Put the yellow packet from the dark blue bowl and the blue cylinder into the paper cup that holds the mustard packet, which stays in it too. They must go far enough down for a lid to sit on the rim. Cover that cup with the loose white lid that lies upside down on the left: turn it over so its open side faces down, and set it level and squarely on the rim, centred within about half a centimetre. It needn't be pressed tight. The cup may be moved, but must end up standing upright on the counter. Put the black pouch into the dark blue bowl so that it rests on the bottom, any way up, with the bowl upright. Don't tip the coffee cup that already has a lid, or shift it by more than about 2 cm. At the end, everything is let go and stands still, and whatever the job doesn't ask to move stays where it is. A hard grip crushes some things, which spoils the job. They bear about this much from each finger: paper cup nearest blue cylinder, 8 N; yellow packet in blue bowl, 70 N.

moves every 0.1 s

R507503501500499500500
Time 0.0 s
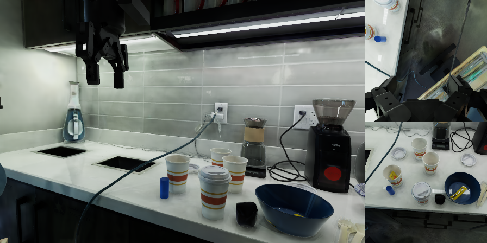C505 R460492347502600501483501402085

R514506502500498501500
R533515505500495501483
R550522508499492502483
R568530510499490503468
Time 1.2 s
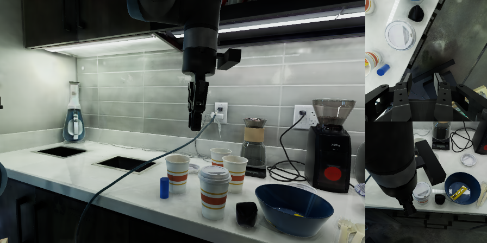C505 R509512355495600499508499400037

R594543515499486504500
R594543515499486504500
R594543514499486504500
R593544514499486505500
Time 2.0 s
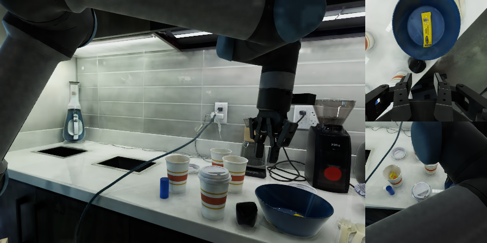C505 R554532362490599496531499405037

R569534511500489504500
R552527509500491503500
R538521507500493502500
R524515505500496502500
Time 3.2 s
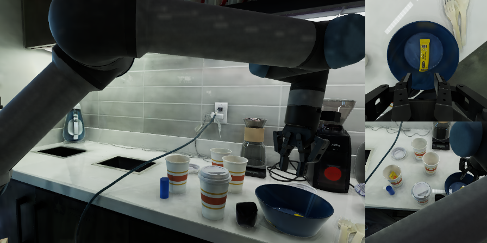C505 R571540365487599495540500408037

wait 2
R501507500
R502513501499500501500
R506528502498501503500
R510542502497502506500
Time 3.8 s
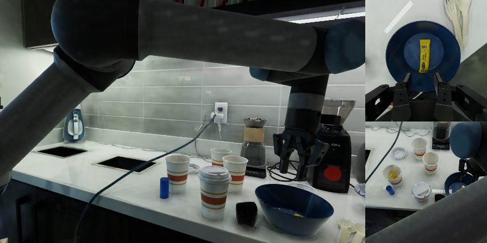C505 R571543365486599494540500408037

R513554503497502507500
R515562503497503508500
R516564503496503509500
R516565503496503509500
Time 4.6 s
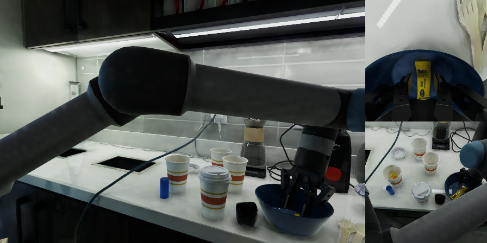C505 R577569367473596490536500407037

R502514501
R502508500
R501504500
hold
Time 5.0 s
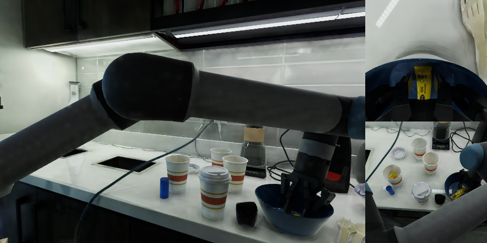C505 R577571367472595489536500407037

R501500500500500500463
R501499500500500500463
R501499500500500500463
hold
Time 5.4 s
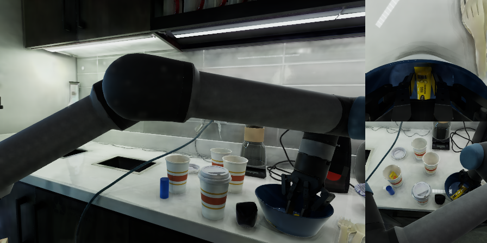C505 R577571367472595489536500407027

R501500500500500500470
R500500500500500500475
R500500500500500500476
R500500500500500500476
R499490500501498500490
R498480501501497500490
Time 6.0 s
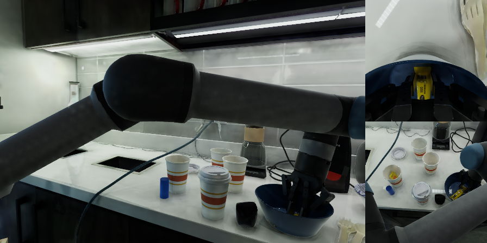C505 R577571367472595489536500407024

R491456504507486501490
R485432508513475503490
R474417515518464503490
R465408520522456503490
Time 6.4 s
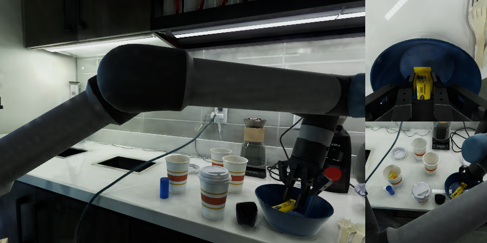C505 R574559369471595492552509415024

R452410526525451503490
R441414532527448502490
R432421536528446501490
R426426539529444501490
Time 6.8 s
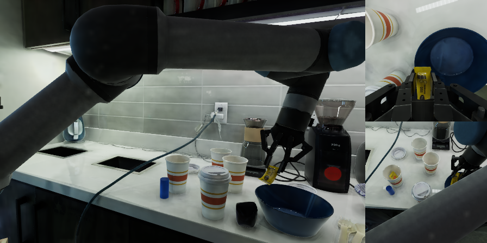C505 R562539375470595501581526447024

R420436542531442499490
R416445544532440498490
R412459546534438496490
R408471548535436494490
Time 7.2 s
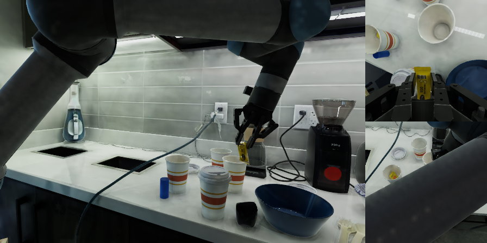C505 R542526385467594510594533500024

R413481545533440493490
R419488541531445493490
R436493532525456494490
R450495525520467496490
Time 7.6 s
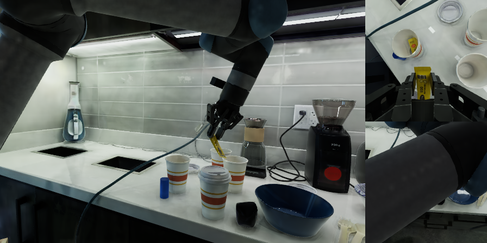C505 R523523395465592519584522549024

R467496516513478497490
R480497510508487498490
R489497505504493499490
R494497502502497499490
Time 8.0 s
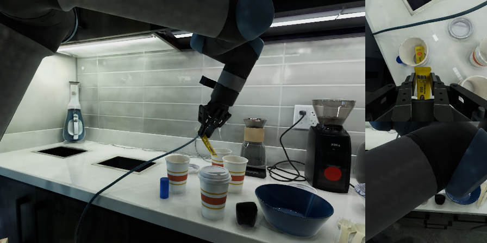C505 R518523398463591521577516562024

R496497501
R497497501
R498497500
R499498500
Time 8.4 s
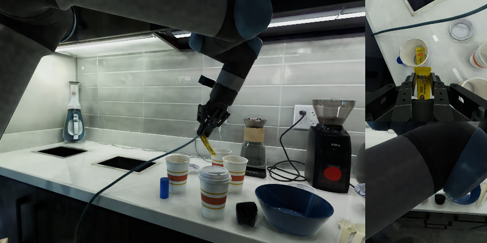C505 R517522398464591522576516563024

hold
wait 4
R493500504504501501490
R485500508507501502490
R467500517515502504490
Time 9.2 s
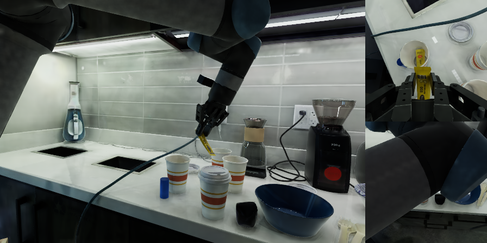C505 R515522399463590524576514563024

R452500524522503506490
R442502529527504507490
R437503531530505508490
R446515526525504507490
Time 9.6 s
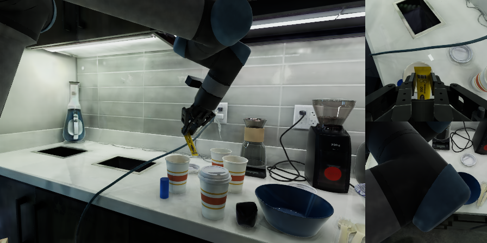C505 R502523406459581543578506563024

R458527520520503506490
R473540513513502504490
R484549507508501502490
R492551503504501501490
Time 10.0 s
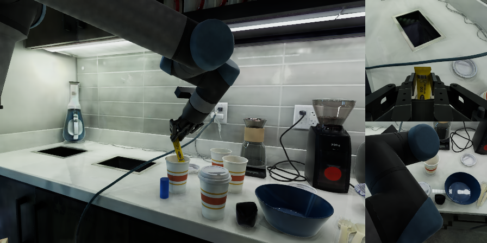C505 R495529409457573553579501562024

R496551501
R498547500
R499544500
R500536500
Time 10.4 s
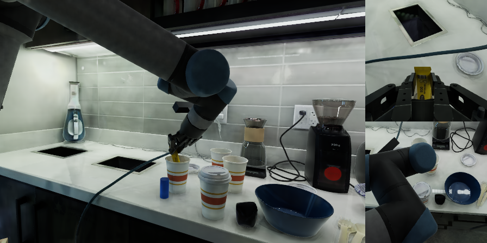C505 R494541410458572555579500561024

R500529500
R500520499
R500514499
R500509499
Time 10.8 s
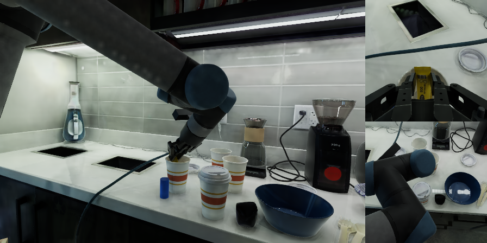C505 R494546410458572555579500561024

R500506499
R501505500500500501514
R501504500500500501508
R501503500500500501508
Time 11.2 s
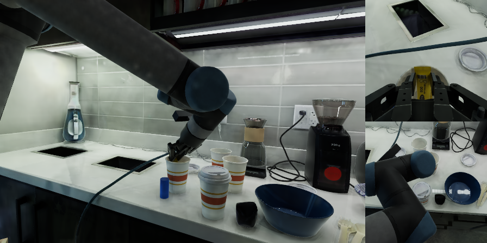C505 R493547410457572555579500561024

R501502500500500500508
R501500500500500500508
R501499500
hold
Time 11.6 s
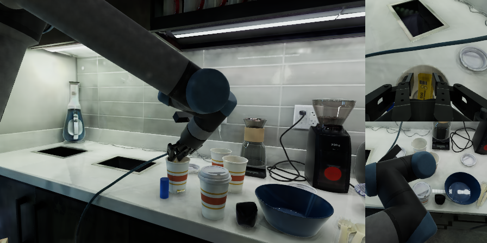C505 R494548410457572555579501561032

hold
R503494496
R505490493
R510480484499501500500
R514471477499503499500
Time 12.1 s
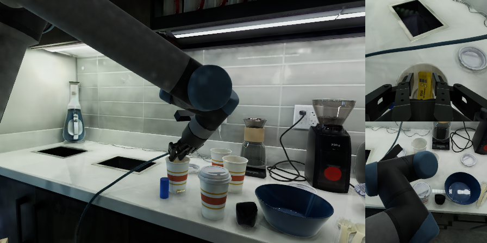C505 R495546408457572555579501561032

R505465468493515498521
R495463461488527497521
R482476455484541496521
R471491451482552496521
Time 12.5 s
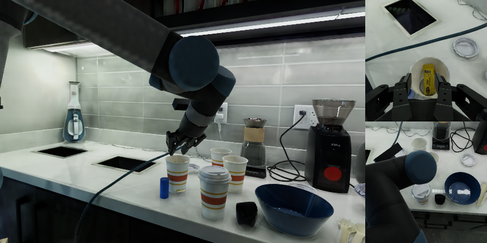C505 R495539400469577555589504545046

R466517450485558495513
R464538451488560495500
R468545458493552495500
R473545466496544496500
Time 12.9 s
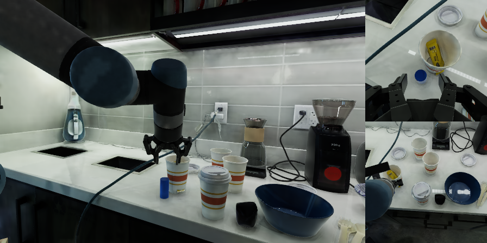C505 R488545388498584554600503500052

R481533477498530497500
R487521486499518498500
R492511492500510499500
R495505496500505499500
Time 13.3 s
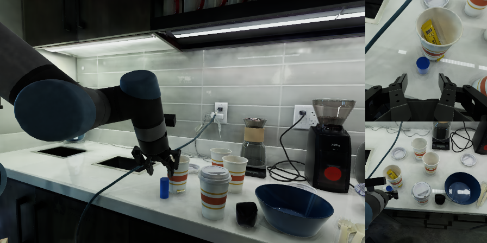C505 R484551384510585552598501480052

R497502498
R498501499
hold
hold
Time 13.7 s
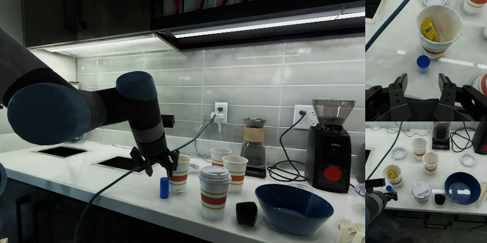C505 R484552384512585552598500478052

hold
hold
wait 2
R501505508500505500500
R502509515500511500500
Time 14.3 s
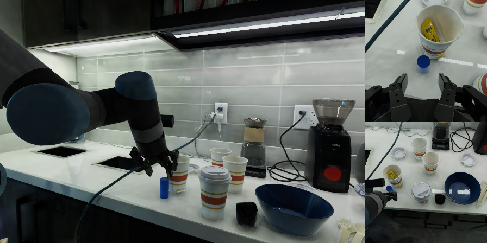C505 R484552384512585552597500477052

R505519523500515500500
R506527530500517501500
R506529527500514501500
R505528523500509501500
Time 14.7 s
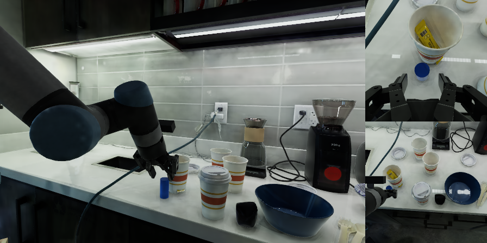C505 R485557390518585550594500465052

R503521516500505501500
R502514510
R501509505
R500505503
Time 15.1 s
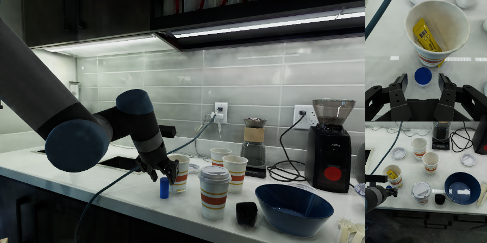C505 R486561393520585549593500463052

R501503502500500500460
R501502501500500500460
R501501501500500500460
hold
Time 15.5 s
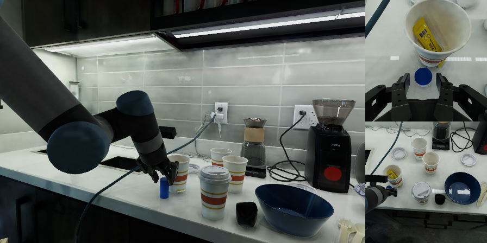C505 R486561393519585549593500463037

R500500500500500500460
R500499500500500500470
R500500500500500500473
R500500500500500500473
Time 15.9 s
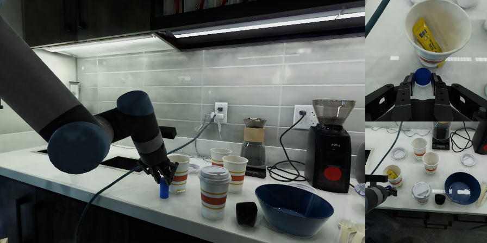C505 R486561393519585549593500463027

R499488499499498499473
R498477499497496499490
R494453495489484497490
R491433492481473494490
R491420492474462493490
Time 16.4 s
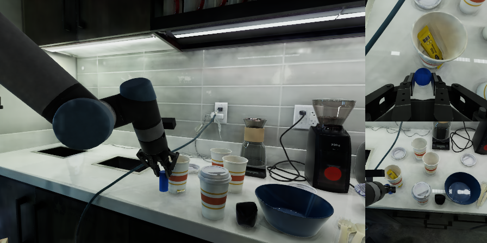C505 R485555393517587546595498469027

R492413493470454492490
R506424504468448494490
R520437515467444496490
R534455527469444499490
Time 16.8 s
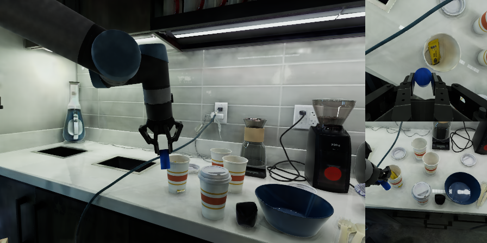C505 R487535393507597525598489515027

R545471535470445501490
R542483533476455502490
R536490528481464502490
R524495519488477501490
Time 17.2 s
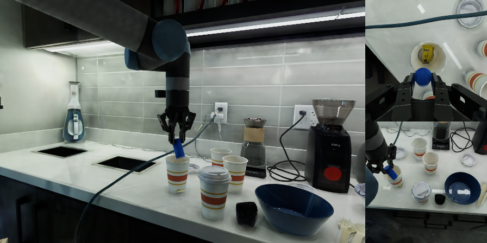C505 R496529400501600505584497553027

R515498512493486501490
R508499506496493501490
R504500503498496500490
hold
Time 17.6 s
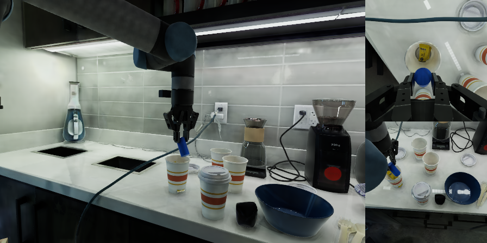C505 R499529402500600500580500561027

hold
hold
hold
hold
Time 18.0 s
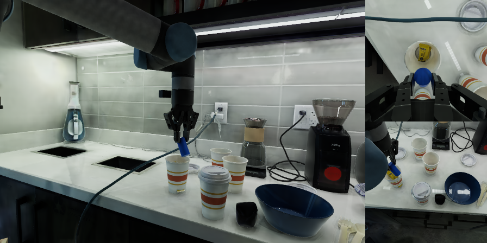C505 R499529403500600500579500562027

hold
R494503508500509500490
R489506516500518500490
R487517518500521500490
R487527518500521500490
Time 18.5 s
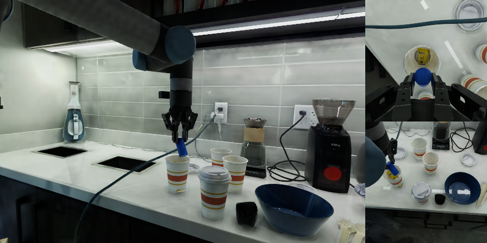C505 R498530405500600500585500553027

R490538513500515501490
R493546508500510501490
R496547504500505501490
R497545502
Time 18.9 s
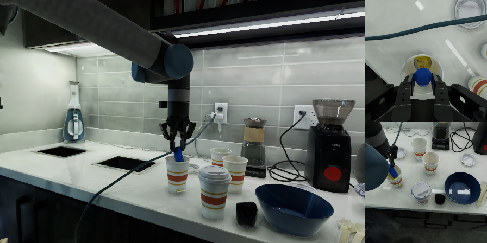C505 R496540408500600500590500544027

R498536501
R498528500
R498519500
R498512500
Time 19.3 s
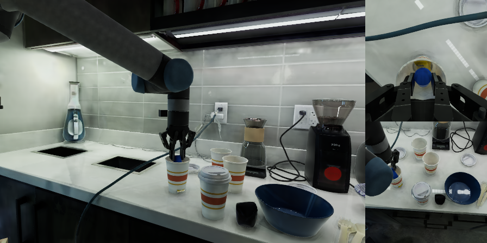C505 R496547408500600500590500544027

R498508500
R498505499
R498503499500501500514
R499501499500501500508
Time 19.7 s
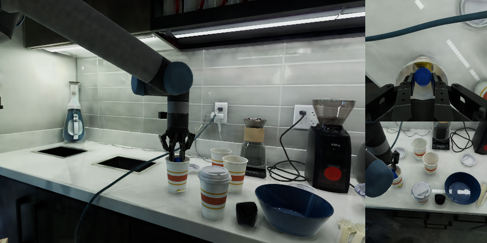C505 R495548408500600500590500544027

R499500500500500500508
R500499500500500500508
R500498500500500500508
hold
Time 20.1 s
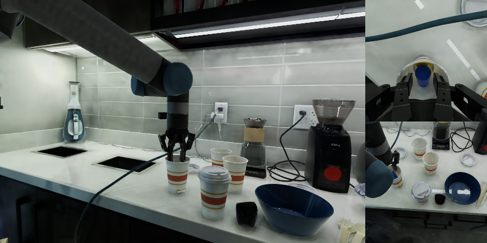C505 R495549408500600500590500543035

hold
R501498500
R501498500
R501498500
R501498500
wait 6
R500493500
R500486500
R500470507500502499500
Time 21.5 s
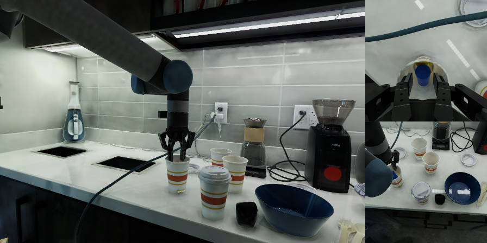C505 R495547408500600500590500543035

R500457513500503498500
R499447530501508495486
R497440546501512492486
R496449562501516489486
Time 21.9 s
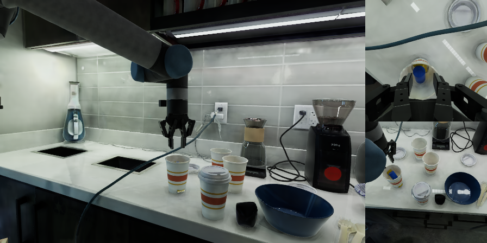C505 R495535414504600500592497538032

R495459575502519487490
R495486581502521486493
R494509585503521486500
R495535581504520487500
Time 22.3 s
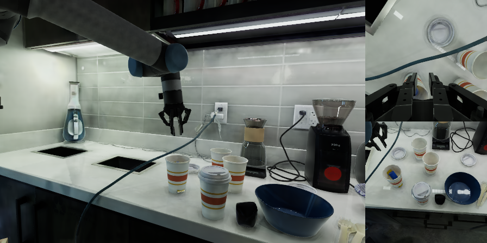C505 R494529432515599501596485523021

R495555575504519488500
R497569566504516490500
R499577557503514491500
R504580542502510493500
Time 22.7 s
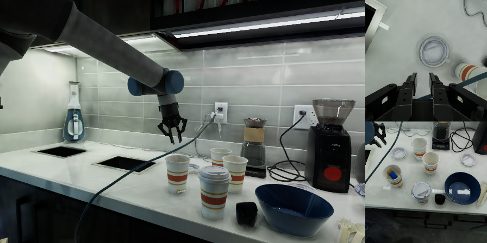C505 R494542449524597501597476508021

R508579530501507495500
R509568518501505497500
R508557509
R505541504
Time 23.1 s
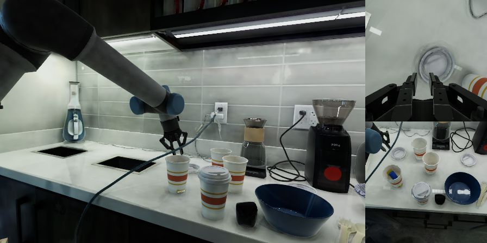C505 R496557455528596502596472503021

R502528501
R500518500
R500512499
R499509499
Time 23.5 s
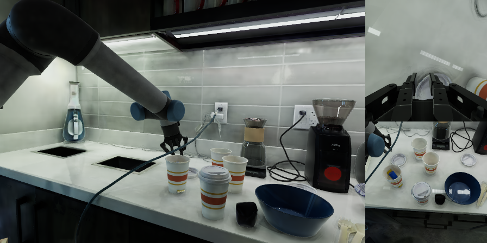C505 R497562455528596502596472503021

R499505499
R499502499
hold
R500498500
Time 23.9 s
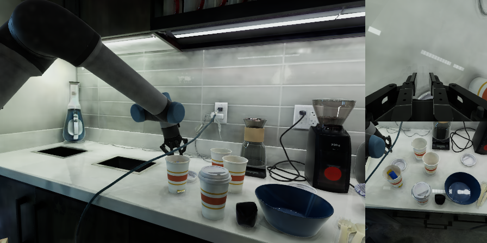C505 R497564455528596501596472502021

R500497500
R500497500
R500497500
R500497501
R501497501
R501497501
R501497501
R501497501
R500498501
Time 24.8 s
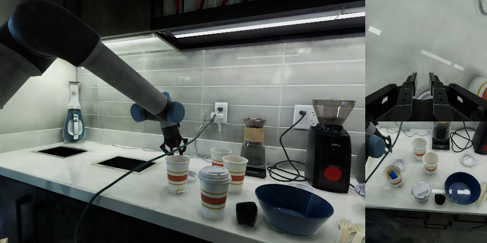C505 R496563455528596501596472502021

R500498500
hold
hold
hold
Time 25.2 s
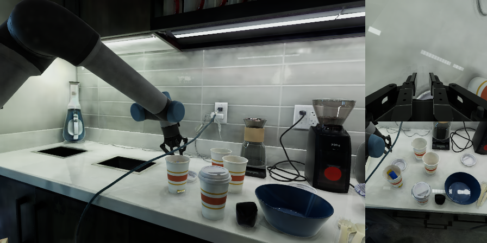C505 R496563455528596501596472502021

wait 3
R499493499500500502500
R498485499501500503500
R494464497502502507500
R492444496504503510500
R491428493505505512500
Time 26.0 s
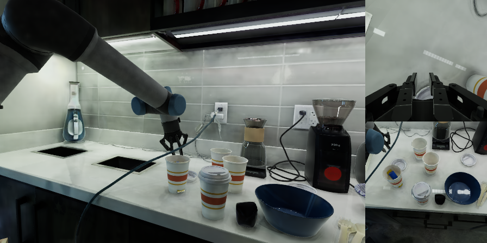C505 R495556454523597502597477501021

R490417491506507514500
R496419482507512517500
R501423474508518519500
R511437459508527522500
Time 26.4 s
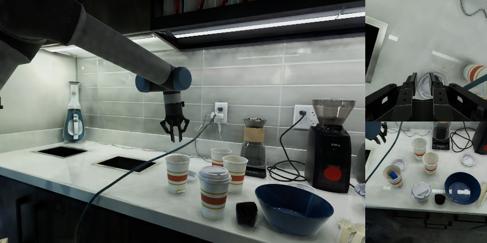C505 R494537450510599506599490492021

R520449447508534525500
R529465438507540526500
R534478432507544527500
R535497437505541524500
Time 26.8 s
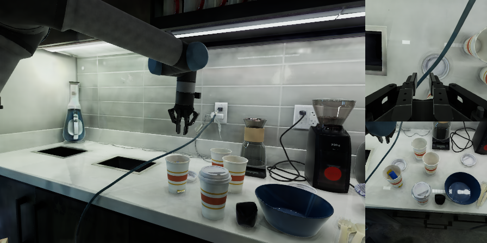C505 R500528437492599512592512462021

R534513442504538521500
R530535455503530516500
R526553466501523512500
R522568476500516508500
